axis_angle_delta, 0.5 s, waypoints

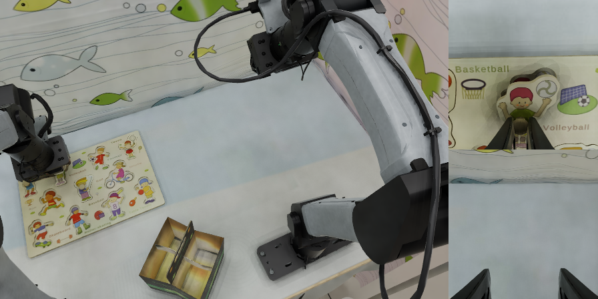R 283 -259 258, 56 0 -83, -1 -100 0, 51. L 372 200 34, 23 -1 -97, 1 -100 1, 12. Camera -120 11 709, 48 -22 -85, -41 -91 0

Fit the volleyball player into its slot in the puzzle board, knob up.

right gripper: 5.0
left position: 0.1 0.0 0.5; rotation: -0.05 -1.00 0.00 0.8; gripper: 2.5
